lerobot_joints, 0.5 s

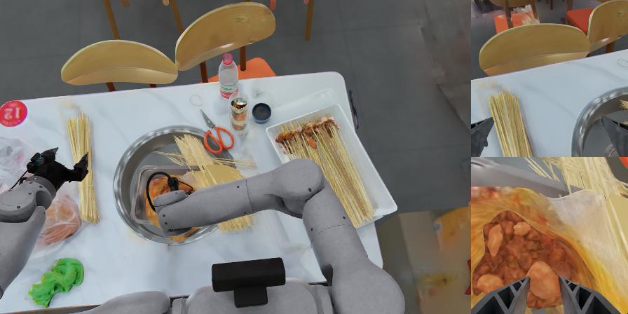R joints -23 -97 -16 -81 135 0 -78, 351 157 77, 40 -1 -92, 15 -99 7, 20. L joints 76 11 -44 -100 -88 1 -10, 457 430 233, 79 -20 -58, -25 -97 -2, 83. Camera 9 17 1285, 35 -2 -94, -10 -100 -1
{"right_j1.pos": -22.7, "right_j2.pos": -96.9, "right_j3.pos": -15.9, "right_j4.pos": -81.2, "right_j5.pos": 134.9, "right_j6.pos": -0.1, "right_j7.pos": -77.9, "right_grip.pos": 25, "left_j1.pos": 76.4, "left_j2.pos": 11.1, "left_j3.pos": -43.9, "left_j4.pos": -100.3, "left_j5.pos": -88.2, "left_j6.pos": 1.3, "left_j7.pos": -9.7, "left_grip.pos": 100}

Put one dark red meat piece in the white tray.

{"right_j1.pos": -13.2, "right_j2.pos": -82.5, "right_j3.pos": -19.0, "right_j4.pos": -101.5, "right_j5.pos": 137.9, "right_j6.pos": -4.3, "right_j7.pos": -77.3, "right_grip.pos": 20, "left_j1.pos": 76.4, "left_j2.pos": 11.1, "left_j3.pos": -43.9, "left_j4.pos": -100.3, "left_j5.pos": -88.2, "left_j6.pos": 1.3, "left_j7.pos": -9.7, "left_grip.pos": 100}
